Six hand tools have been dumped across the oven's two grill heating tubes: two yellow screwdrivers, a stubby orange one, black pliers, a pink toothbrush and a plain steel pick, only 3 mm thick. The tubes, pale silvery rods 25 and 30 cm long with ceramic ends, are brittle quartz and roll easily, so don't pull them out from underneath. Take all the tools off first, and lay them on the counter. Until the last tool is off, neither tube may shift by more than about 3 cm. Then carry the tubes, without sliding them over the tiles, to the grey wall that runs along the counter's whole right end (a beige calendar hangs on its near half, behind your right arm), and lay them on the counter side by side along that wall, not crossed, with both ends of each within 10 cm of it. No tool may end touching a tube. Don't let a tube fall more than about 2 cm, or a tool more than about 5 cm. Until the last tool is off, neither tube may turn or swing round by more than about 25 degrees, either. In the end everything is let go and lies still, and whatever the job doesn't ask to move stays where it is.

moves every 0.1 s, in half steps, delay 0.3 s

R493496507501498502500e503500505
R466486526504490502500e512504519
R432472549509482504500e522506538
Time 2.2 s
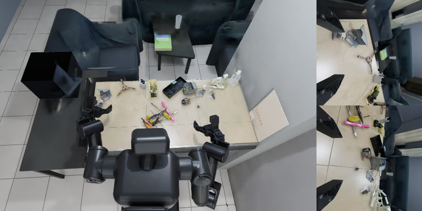C562 R579788380481558579597499524103e567778259 L413791408524559577596500471103e421784291

R396456567514472508500e531506558
R367444571514464508500e543504577
R346434567515458505500e551498593
R329434555514452503500e557490606
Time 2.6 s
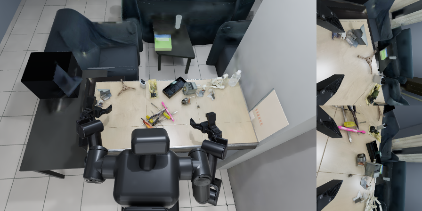C562 R566783388469553579594501535103e572779266 L413791408524559577596500471103e421784291

R328442534511450498500e561478613
R335456511505450492500e566464617
R352476489500450486500e567448616
R382500472496454479500e565434608
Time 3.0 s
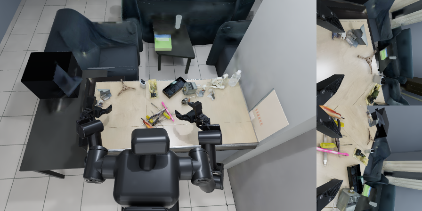C562 R537773397446545571580501560103e581778281 L413791408524559577596500471103e421784291

R417524462492462472500e565424596
R455544458487470468500e562414584
R493556459486478466500e558408567
R530562465485486465500e555406551
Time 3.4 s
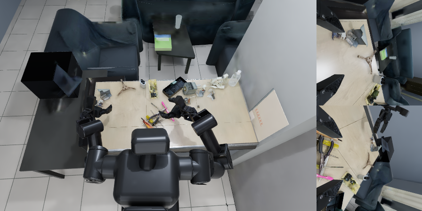C562 R508770393430553548555496583103e593767302 L413791408524559577596500471103e421784291

R556560470483494466500e551408537
R574554475483502468500e544412525
R583544481485506472500e538422512
R583534486487508475500e531434504
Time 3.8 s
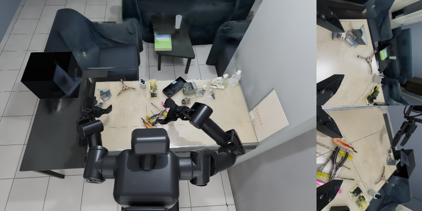C562 R508784382440574529541497591103e606748315 L413791408524559577596500471103e421784291

R571524489490508480500e523446500
R554514492492508486500e516460499
R536508497495506492500e509476499
R518502503e504490500
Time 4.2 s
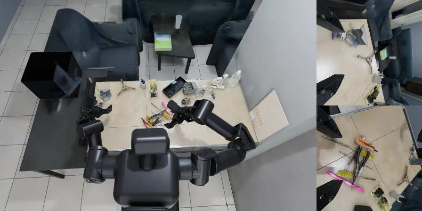C562 R522791378453585523544500590103e612736317 L413791408524559577596500471103e421784291

R506500501
hold
hold
hold
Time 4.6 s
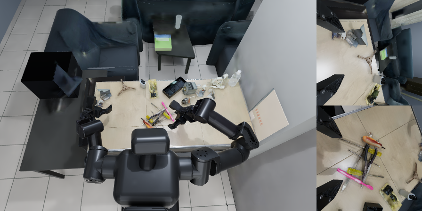C562 R527792377458588522546500589103e614731317 L413791408524559577596500471103e421784291

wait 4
R496504505494514499460
R490506511492530498460
R480504517491534501460
R483504518488534500464e482494532
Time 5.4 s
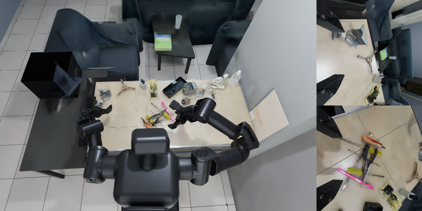C562 R528793377460589522550501586099e612733318 L413791408524559577596500471103e421784291

R487506517488536500480e494474528
R496506519491536496489
R491508515489534497500
R485508514487534498500
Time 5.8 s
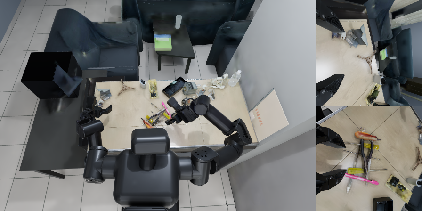C562 R524793379465590525568507573054e608736324 L413791408524559577596500471103e421784291

R485508514489536497500
R485508514490536499500
R483508511488534500500
R486508511487534498500
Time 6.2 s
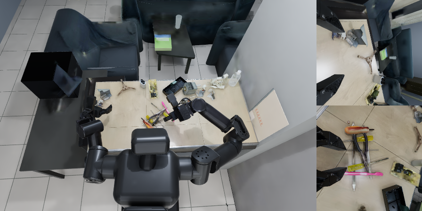C562 R522795383475593525587510549047e605735328 L413791408524559577596500471103e421784291

R483508511489534497500
R481506512490534499500
R482508509488534500500e486492518
R484510508488534500500e488486522
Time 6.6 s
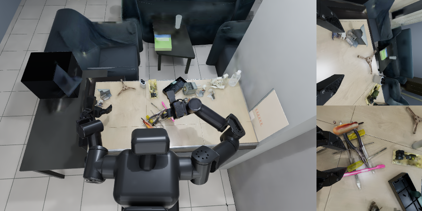C562 R520796385482595524596512527047e602736330 L413791408524559577596500471103e421784291

R488504515491534496500
R484504512489534497500
R481506512490534499500
R482508509490534499500e478484525
